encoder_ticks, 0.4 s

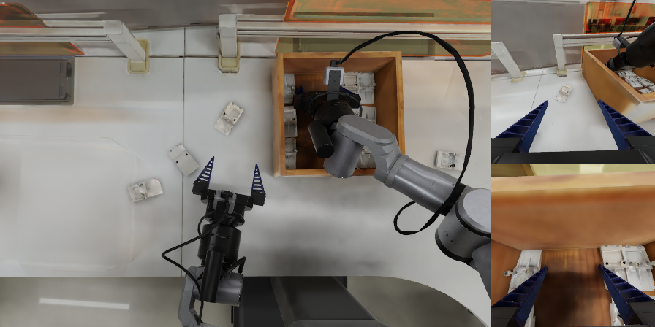R joints -69 -11 80 -48 -23 47 -7, 554 -16 30, 68 2 -73, 2 -100 -1, 103. L joints 31 17 -12 -117 14 2 95, 342 215 120, 95 -16 -27, -17 -99 0, 103. Camera 303 204 952, 5 -2 -100, 0 -100 2
1261,1924,2961,1507,1785,2586,1965,103,2398,2245,1907,721,2213,2070,3124,103

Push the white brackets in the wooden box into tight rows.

1248,1915,2992,1500,1766,2582,1984,103,2398,2245,1907,721,2213,2070,3124,103
